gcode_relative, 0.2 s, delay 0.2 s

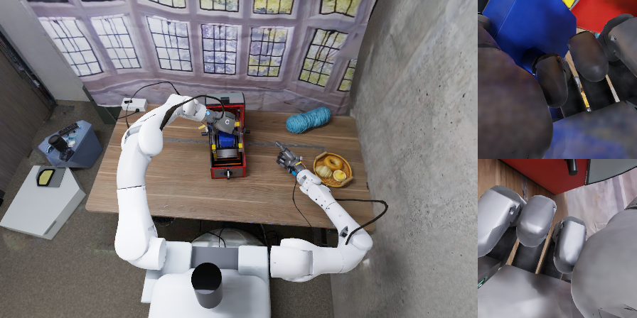R 635 -230 174, 50 85 17, -47 10 88, 83, tips -57 -118 237, -55 -218 237, -15 -137 142, 7 -135 145, 23 -142 130. L 652 25 256, 46 6 -89, 12 -99 0, 68, tips -45 127 233, -46 213 233, -12 139 145, 10 140 147, 28 145 133. Camera -161 -49 1350, 52 0 -86, 4 -100 2

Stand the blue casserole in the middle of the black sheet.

T1 G91 G1 X0.0 Y0.0 Z0.0 A0.0 B0.0 C0.0 S85.4
T2 G91 G1 X1.1 Y0.7 Z-4.5 A0.0 B0.0 C0.0 S24.2
